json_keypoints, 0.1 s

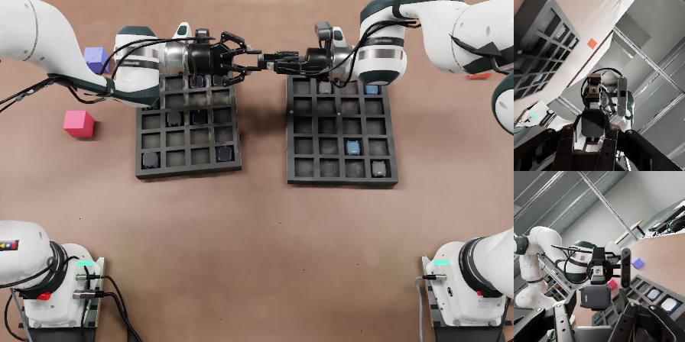R 494 -1 249, 5 100 0, 76 -4 -64, 68. L 495 9 250, -5 -100 1, 64 -3 77, 38. Camera -91 3 1028, 34 1 -94, 0 -100 -1
{"right": {"points": [487.1, -120.5, 249.5, 460.0, 1.1, 277.8, 527.1, -2.5, 221.2]}, "left": {"points": [501.8, 128.7, 248.9, 513.9, 8.1, 272.4, 476.7, 9.6, 228.0]}}

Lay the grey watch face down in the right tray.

{"right": {"points": [485.7, -124.2, 251.8, 459.1, -2.4, 279.8, 526.2, -6.4, 223.2]}, "left": {"points": [499.9, 131.5, 248.9, 499.5, 11.3, 257.1, 486.4, 12.1, 241.5]}}
